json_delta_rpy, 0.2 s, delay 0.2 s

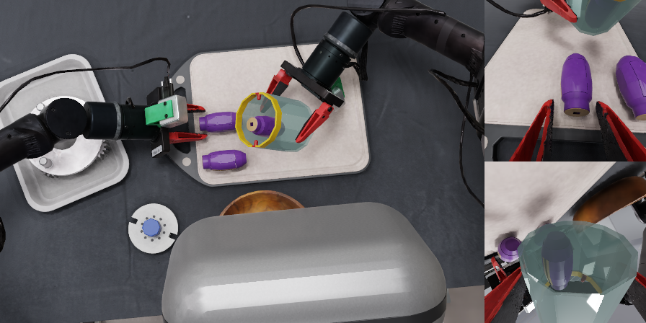R 378 -54 90, -67 65 -35, -73 -50 47, 86. L 401 86 28, -1 -86 -50, -100 1 1, 40. Camera 154 39 1038, 17 -2 -99, -12 -99 0

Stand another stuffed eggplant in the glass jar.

{"right": {"grip": 0.66}, "left": {"position": {"x": 0.0, "y": 0.4, "z": -0.3}, "rotation": {"roll": 0.3, "pitch": -0.1, "yaw": 0.0}, "grip": 0.00}}
